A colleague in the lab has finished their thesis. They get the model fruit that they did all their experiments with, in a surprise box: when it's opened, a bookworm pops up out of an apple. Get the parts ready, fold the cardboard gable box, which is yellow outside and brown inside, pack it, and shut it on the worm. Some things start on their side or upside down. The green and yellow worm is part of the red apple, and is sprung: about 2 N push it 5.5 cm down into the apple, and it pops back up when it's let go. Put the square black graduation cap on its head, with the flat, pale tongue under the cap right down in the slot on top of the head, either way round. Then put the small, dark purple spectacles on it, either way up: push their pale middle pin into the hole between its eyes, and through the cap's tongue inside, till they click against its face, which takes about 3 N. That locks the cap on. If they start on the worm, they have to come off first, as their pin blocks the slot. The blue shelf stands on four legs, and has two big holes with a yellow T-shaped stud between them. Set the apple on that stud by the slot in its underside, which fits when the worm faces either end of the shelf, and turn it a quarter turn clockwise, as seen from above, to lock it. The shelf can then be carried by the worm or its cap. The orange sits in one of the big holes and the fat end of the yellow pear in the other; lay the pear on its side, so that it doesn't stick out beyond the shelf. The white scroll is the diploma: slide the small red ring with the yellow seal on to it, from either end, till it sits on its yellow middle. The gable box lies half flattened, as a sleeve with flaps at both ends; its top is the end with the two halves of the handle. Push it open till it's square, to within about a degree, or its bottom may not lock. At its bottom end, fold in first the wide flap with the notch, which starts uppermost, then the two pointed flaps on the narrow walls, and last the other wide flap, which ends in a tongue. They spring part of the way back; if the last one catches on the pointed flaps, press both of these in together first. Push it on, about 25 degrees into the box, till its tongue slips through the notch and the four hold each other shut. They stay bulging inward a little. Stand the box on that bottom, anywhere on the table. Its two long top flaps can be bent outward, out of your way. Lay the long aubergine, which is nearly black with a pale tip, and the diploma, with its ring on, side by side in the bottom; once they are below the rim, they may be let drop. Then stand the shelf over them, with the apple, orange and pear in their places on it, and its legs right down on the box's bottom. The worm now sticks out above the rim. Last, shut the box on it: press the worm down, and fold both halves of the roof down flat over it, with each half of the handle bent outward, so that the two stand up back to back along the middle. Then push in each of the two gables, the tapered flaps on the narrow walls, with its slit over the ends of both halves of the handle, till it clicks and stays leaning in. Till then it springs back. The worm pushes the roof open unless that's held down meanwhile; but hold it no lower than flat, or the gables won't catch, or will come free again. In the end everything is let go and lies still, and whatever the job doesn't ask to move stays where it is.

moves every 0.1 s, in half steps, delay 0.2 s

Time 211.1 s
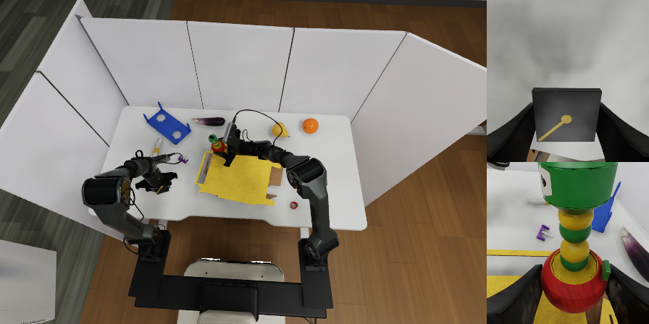C563 R475732382419549533525478594058 L415752351500600503598499521053

R517494403517484479490 L565426511518578507500
R509498445509492488490 L565426511520578507500
R505502476506496494490 L565426511520580507500
R500504494 L564426509520580507500
